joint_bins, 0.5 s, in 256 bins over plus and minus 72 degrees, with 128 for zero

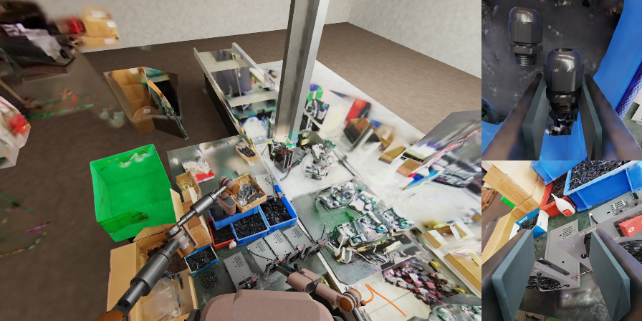R joints 87 -68 -107 -117 54 48 4, 337 -117 210, 56 72 -42, 44 -68 -58, 35. L joints -150 -100 146 -36 -42 85 8, 644 173 162, 1 -1 -100, -72 -70 0, 19. Camera -60 61 1315, 70 3 -71, 5 -100 0

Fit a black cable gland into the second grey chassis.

153 106 123 142 113 143 135 115 136 146 134 54 140 148 135 43
